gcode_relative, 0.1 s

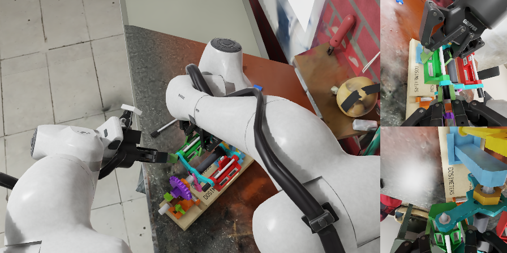R 547 -91 160, -15 23 -96, -85 -53 0, 45. L 511 -19 195, -7 -85 -52, -59 -39 71, 12. Camera 2 62 1208, 50 -13 -86, -25 -97 0

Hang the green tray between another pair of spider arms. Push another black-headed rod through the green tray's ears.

T1 G91 G1 X-5.0 Y-3.1 Z6.6 A0.0 B0.0 C0.0 S5.2
T2 G91 G1 X-5.2 Y-3.4 Z6.5 A0.0 B0.0 C0.0 S0.0
